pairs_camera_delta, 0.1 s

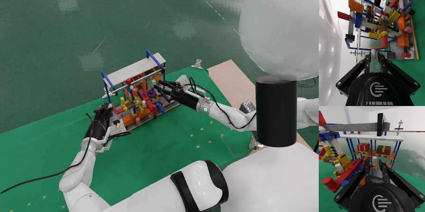R -3 -99 1293, -77 -39 51, 62 -64 45, 32. L -223 6 1193, 9 -58 81, 22 81 55, 25. Camera 1196, 0 -57 -82

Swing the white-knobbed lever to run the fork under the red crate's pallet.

R: position x=-1 y=-2 z=+0 rotation rx=+0.3 ry=+0.0 rz=+0.0 grip=-1 | L: position x=+0 y=+0 z=+0 rotation rx=+0.0 ry=+0.0 rz=+0.1 grip=-4
